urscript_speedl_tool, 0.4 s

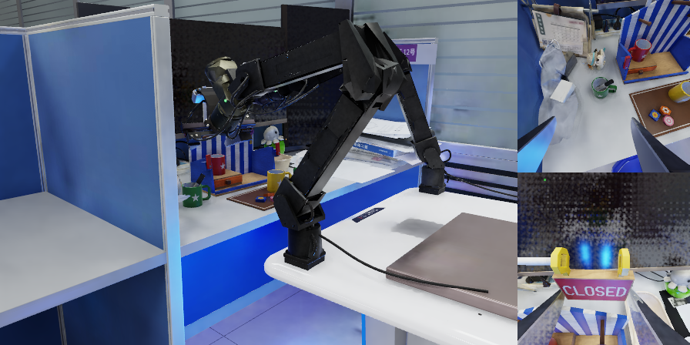R -53 119 1369, -66 25 71, 73 1 68, 71. L -115 185 982, -41 63 66, 85 1 52, 87. Camera 365, 0 25 97, 100 0 0

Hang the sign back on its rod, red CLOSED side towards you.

speedl(in_tool([-0.001, -0.014, 0.002, 0.00, 0.00, 0.00]), a=5) # right
rq_move(84) # right
speedl(in_tool([0.000, 0.000, 0.000, 0.00, 0.00, 0.00]), a=5) # left
rq_move(1) # left
